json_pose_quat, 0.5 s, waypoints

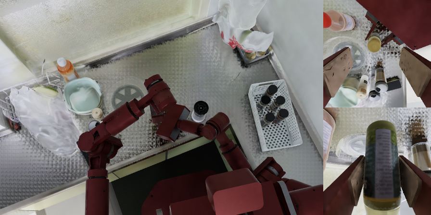R 449 113 102, 51 60 -62, -76 64 0, 32. L 445 110 229, 0 0 -100, -100 4 0, 54. Camera 66 167 1497, 29 -6 -96, -22 -98 0
{"right": {"position": [0.449, 0.113, 0.102], "rotation": [0.397, -0.379, 0.816, 0.183], "gripper": 0.032}, "left": {"position": [0.445, 0.110, 0.229], "rotation": [0.001, 0.693, -0.721, -0.001], "gripper": 0.054}}

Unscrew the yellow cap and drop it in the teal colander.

{"right": {"gripper": 0.000}, "left": {"position": [0.449, 0.113, 0.171], "rotation": [0.004, 0.695, -0.719, -0.002], "gripper": 0.053}}
